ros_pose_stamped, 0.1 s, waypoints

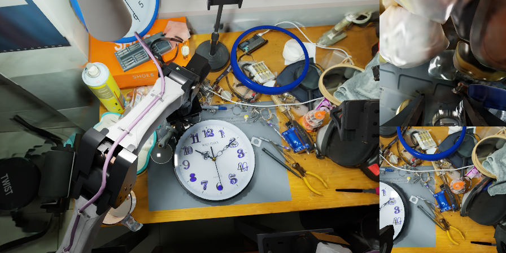R 277 -331 311, 48 0 -88, -1 -100 -1, 90. L 393 3 14, 0 1 -100, 26 -97 -1, 34. Camera 146 -1 760, 27 -2 -96, -8 -100 0
right_pose: {position: {x: 0.2774, y: -0.3314, z: 0.3109}, orientation: {x: -0.968, y: 0.006, z: -0.249, w: 0.004}}
right_gripper: {position: 0.0896}
left_pose: {position: {x: 0.3931, y: 0.0031, z: 0.0137}, orientation: {x: -0.991, y: -0.131, z: 0.000, w: 0.007}}
left_gripper: {position: 0.0341}

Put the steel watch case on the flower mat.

right_pose: {position: {x: 0.2774, y: -0.3313, z: 0.3110}, orientation: {x: -0.968, y: 0.006, z: -0.249, w: 0.004}}
left_pose: {position: {x: 0.3804, y: -0.0012, z: 0.0138}, orientation: {x: -0.991, y: -0.132, z: 0.001, w: 0.005}}
left_gripper: {position: 0.0349}
